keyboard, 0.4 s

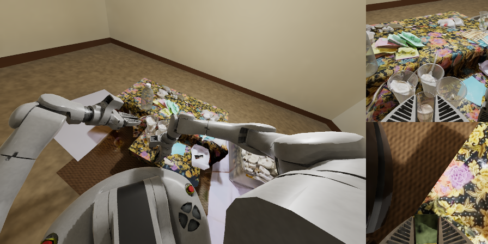R 13 731 393, -20 98 -4, -20 0 98, 31. L -128 514 482, 57 58 59, 72 0 -70, 22. Base. Head -26 48. Camera 767, 17 68 71, 97 -24 0

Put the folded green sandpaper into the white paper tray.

R> d45 r34 w13 e9 x10 L> z2
